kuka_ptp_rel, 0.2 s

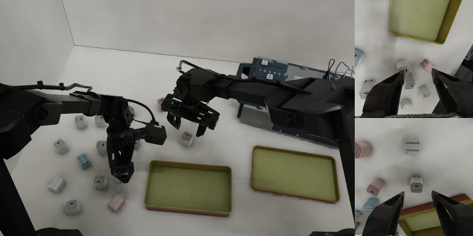R joints 39 36 -4 -2 57 67, 364 16 71, 0 0 -100, -43 -90 0, 52. L joints -21 13 37 -8 55 64, 234 183 79, -30 0 -95, -94 -15 30, 52. Camera -110 44 820, 57 0 -82, 0 -100 0

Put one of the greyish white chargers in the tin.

R: GRIP(52.4)
L: PTP_REL {A1 4.64, A2 -0.02, A3 0.02, A4 1.64, A5 -1.40, A6 -0.22}
L: GRIP(51.9)
